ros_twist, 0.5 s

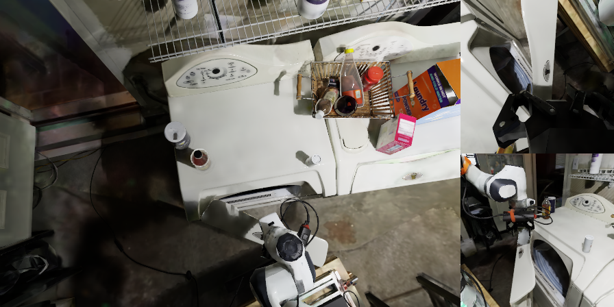R 371 -29 65, 0 2 -100, -69 73 2, 88. Camera 529 60 1134, 18 -9 -98, -42 -91 0

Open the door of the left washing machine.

twist: {linear: {x: 0.000, y: -0.002, z: -0.001}, angular: {x: 0.00, y: 0.00, z: 0.00}}
gripper: {position: 0.088}
